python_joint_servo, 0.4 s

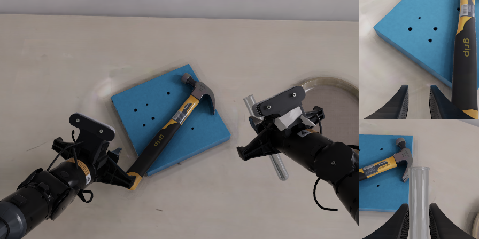R joints 5 92 -52 48 17 -58, 401 -169 155, 62 36 -69, 49 -87 -1, 19. L joints -29 101 -45 7 1 -8, 360 116 86, 58 -27 -77, -45 -89 -2, 21. Camera 86 -24 886, 39 1 -92, 1 -100 0
right.servo_j([0.079, 1.604, -0.911, 0.830, 0.289, -1.018])
right.gripper.move(0.019)
left.servo_j([-0.510, 1.758, -0.786, 0.120, 0.016, -0.148])
left.gripper.move(0.021)

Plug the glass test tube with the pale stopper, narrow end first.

right.gripper.move(0.008)
left.servo_j([-0.313, 1.478, -0.387, 0.076, -0.089, -0.084])
